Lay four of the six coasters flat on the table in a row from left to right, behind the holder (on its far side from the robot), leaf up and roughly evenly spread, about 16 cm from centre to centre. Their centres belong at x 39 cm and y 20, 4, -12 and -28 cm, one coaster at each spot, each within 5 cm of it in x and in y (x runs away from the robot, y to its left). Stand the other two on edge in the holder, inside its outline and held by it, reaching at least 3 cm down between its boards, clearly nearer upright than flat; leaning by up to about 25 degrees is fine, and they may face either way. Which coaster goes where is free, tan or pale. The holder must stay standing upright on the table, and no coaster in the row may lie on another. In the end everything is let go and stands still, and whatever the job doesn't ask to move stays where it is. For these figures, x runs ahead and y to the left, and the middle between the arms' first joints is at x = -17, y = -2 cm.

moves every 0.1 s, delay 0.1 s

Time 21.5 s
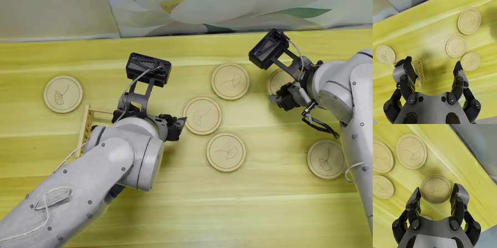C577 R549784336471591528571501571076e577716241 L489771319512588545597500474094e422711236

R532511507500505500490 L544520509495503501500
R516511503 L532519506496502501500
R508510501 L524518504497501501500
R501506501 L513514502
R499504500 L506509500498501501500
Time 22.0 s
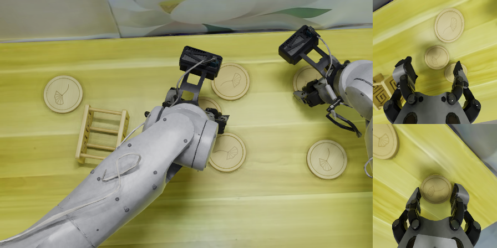C577 R557789338472591530574501567076e579714242 L505780322512591540596500470094e440709242

R499501501500500500519 L502504501
R499500501500500500518 L501500501
R499499501501500500514
hold
hold
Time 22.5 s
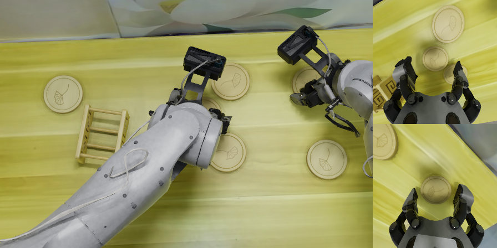C577 R556788339472591531574500567093e578713243 L505781322512592538595500470094e443708242

R501503498
R501503498
R500502498
hold
hold
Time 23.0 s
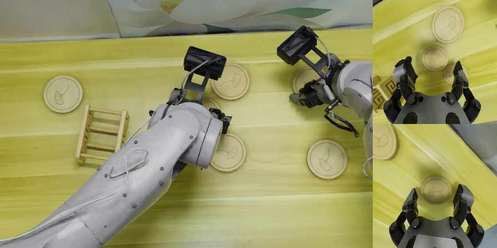C577 R556789338472591530574500567093e579714242 L505781322512592538595500470094e443708242

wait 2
R500491500 L501508501
R500483500 L501515501
R503477488500499500500 L500518499
R505477474500498500500 L500518498
R509484455500497500500 L500513498
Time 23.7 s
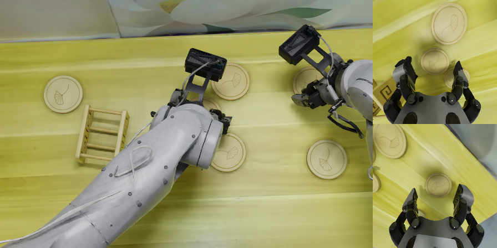C577 R557781333472591529573501568093e583716235 L505787323512591539595501469094e445708242

R511490441500496500500 L499508498
R513498440500496499500 L500505499500500499464
R512502444500497499500 L500503499500500499464
R510506455500498499500e527495461 L499503498499499500477
R508508465499498499500e523492470 L499502498499499500482
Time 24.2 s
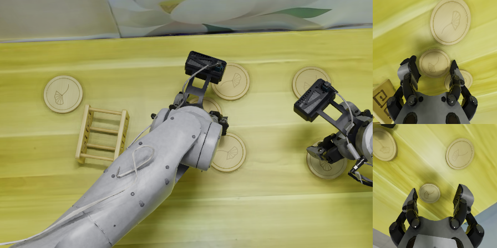C577 R562778307470591529569500572093e595721214 L506789323513591539595500470076e447708242

R506508478 L499502499499500500482
R502508489 L499502499500500500482
R501504496 L499502499
R501501498 L499502498
R501500500 L499502498
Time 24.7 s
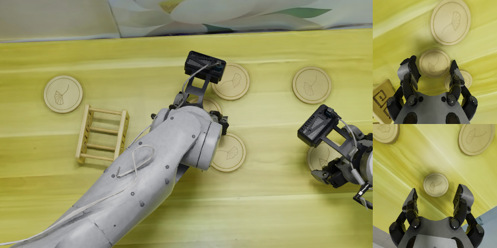C577 R563781301470592527568500573093e600720207 L506789323513591539595500470076e446708242

R500500501 L499502499
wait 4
R499507501501499500500 L499494499
R498515502 L499487499
R497518499 L491482506500503500490
R497517499 L483481513501507500490
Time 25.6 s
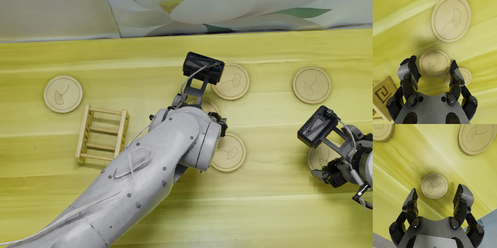C577 R564786301470591528568499573093e599720207 L504786321513592537595499468076e443708242

R498511500 L466486522502509500490
R498506500 L458490525502511500490
R498501502500500500464 L454496526501509500490
R498500502500499500464 L458499525501509500490
R498499502501499500476 L468504520501507500490
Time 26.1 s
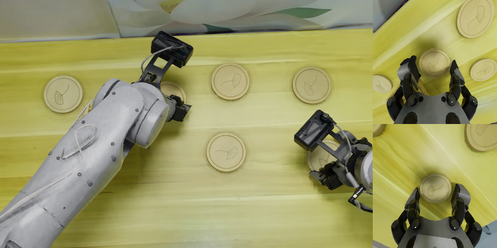C577 R563789301470592527568500574076e598721207 L485784331520592534586499450076e432705245

R499499501501500500482 L476507516502505500490
R499499500500500501482 L490507509
R499500500500500501482 L496507505
L502503503
L503500503
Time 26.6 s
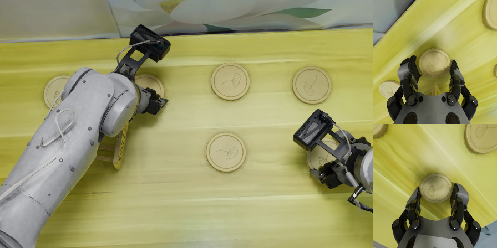C577 R563789301470591528568500574076e598721207 L478788334522592534584500446076e431703246

L502500502500500500519
L501500501500500500519
L501499501501500500515
L502498502
L502498502
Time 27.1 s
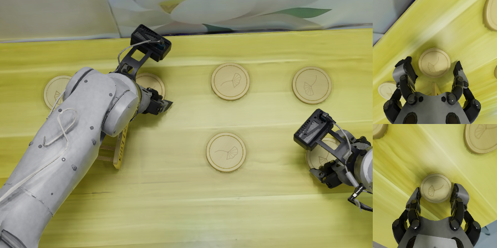C577 R563789301470591528568500574076e598721207 L478789334522592534585500447094e432703247

L501498502
L501498502
L501498501
hold
hold
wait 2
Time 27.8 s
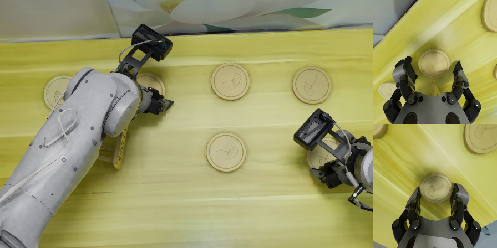C577 R563789301470591528568500574076e598721207 L479789335522591534584500446094e430703246

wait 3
R500492500 L500493500
R500484500 L500486500
R492477502501498502490 L501476497499497493460
R483475503502496505490 L500470494497493486460
R466473506504494509490 L496463486496489480460
R454471509505493511490 L496457480496487476474
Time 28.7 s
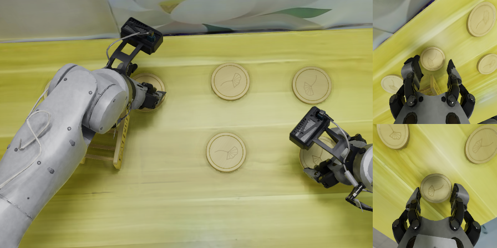C577 R555780301461588527564504577076e598721208 L479775332534588534588483455050e421706241

R446471510506492512490 L494456476496487476486
R445472509506491512490 L494457474495487476495
R444474509505491512490 L494458472495487476500
R444474510505492512490 L493459472496487476500e483519454
R443475509505492513490 L493463473497488478500e490518454
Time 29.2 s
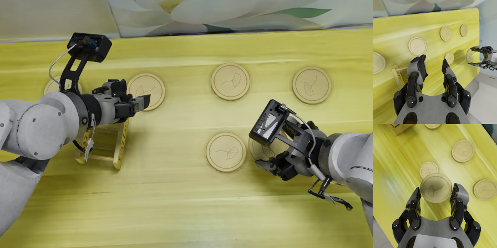C577 R527767304439575526550510586076e590724213 L476752319560569540579443479036e405713223

R443476509505492513490 L493467474496489479500
R443476509505492512490 L494475479497491484500
R443476508505492512490 L494482483498493488500
R448477507505492512490e484499521 L497491487498496492500
R453480507504493510490e487496521 L497498492499497495500
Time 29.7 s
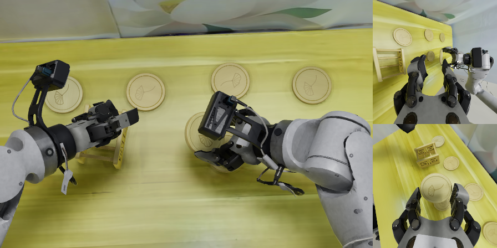C577 R498756306420556521534513593076e580726220 L474740309571553547563423492036e403718207

R465485506503495507490 L499500496499499497500
R471486505503496506490
R481490504502497504490
R488492503502498502490e504494511
R495495503e507494509
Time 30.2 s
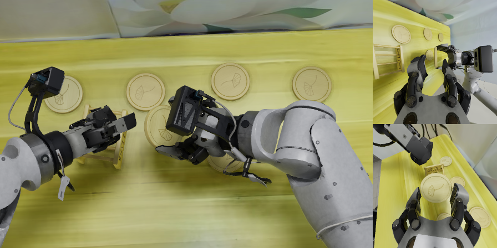C577 R485751307413546517526514596076e575726225 L474740308571552547562422493036e403719204

R501499503
R502499503
R501498503
R501498503
R501498503
R501499502
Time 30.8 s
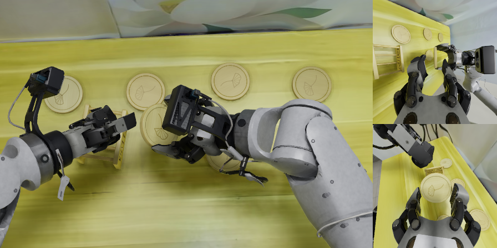C577 R485750308413547517526512596076e576724227 L474740308571552547561421493036e403719204

hold
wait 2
L506505501
L512511502
L517515501
L518515500
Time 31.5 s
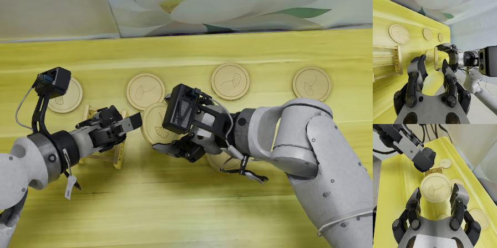C577 R485750308414547518526512596076e576724227 L478743309571552547561421493036e405720205

L514511500
L509507500
L504503501501499500464
L502502500501499500464
L501502499500500500478
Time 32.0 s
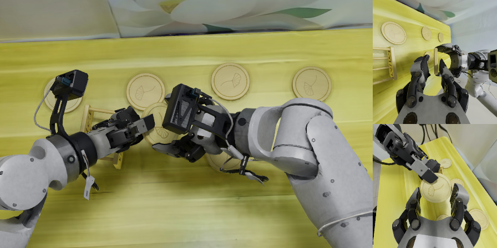C577 R485750308414547518526512596076e576724227 L482746309572551548561421493010e408721205

L500502499499500501491
L500502499500500501491
L500502499500500501491
L500502499
hold
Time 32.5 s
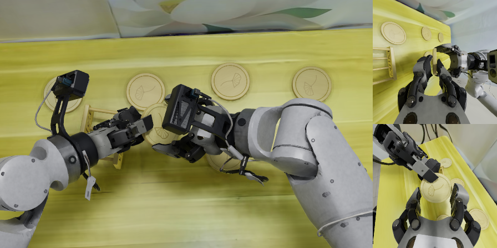C577 R485751308414547518526512596076e577724227 L482746309571551548561421493009e408721205

R500499500500500500519
R500499500500500500519
R504494500500500500515 L498501500500500503491
R509490499e515494503 L495501501501500506491
R519497498499500494500e522491504 L492500502503501513491
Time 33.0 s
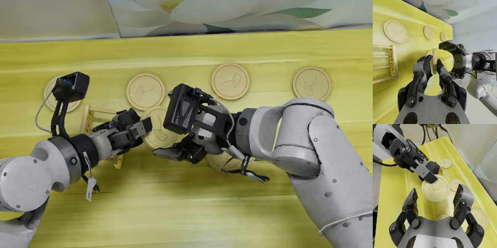C577 R486748308413547518526513596094e579723227 L481748308568555548565424494009e406720206

R527507496499500488500 L489501502503501518491
R533523495498500482500 L488500502504502522491
R536536494498499479500 L486502502504503525491
R535542493497499478500 L486502502505503526491
R533544493497500477500 L486503503505502526491
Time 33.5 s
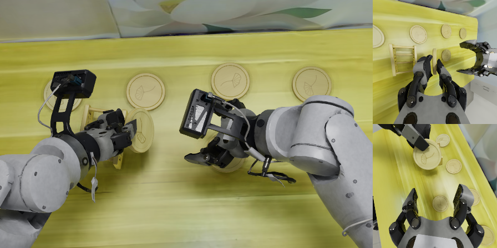C577 R503760306432572515529507595094e586720229 L473752309540577550591459490009e402715214

R528542494497500479500 L488504502504503525491
R524539495497499482500 L488503503504503525491
R517531496498499486500 L488503503504502524491e505491522
R511524496498500489500 L490504502504502522491e508494519
R505516497499500492500 L495505501502502516491
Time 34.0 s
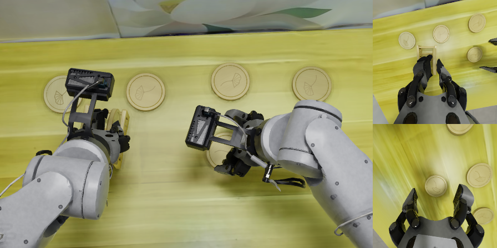C577 R515778304457590513531501595094e586719231 L464755309504584553599504487009e401709225

R502511498499500495500 L497504502502502512491
R499505498 L499502503502501508491
R499502499 L501501501501501505491
Re503497503 L501499502
Re503497502 L501498502
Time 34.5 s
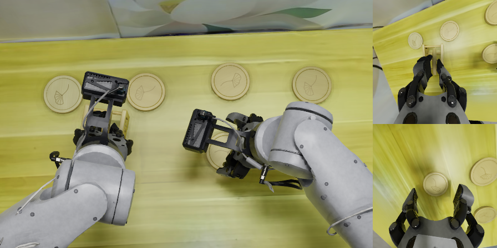C577 R515780304461591512531500595094e585719232 L463757309493584555597518485009e402707229

R502502499 L501498502
R501501499 L501498501
R501502499 L501498501
R500501499
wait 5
L500505501499499500491
L500510501498499501491
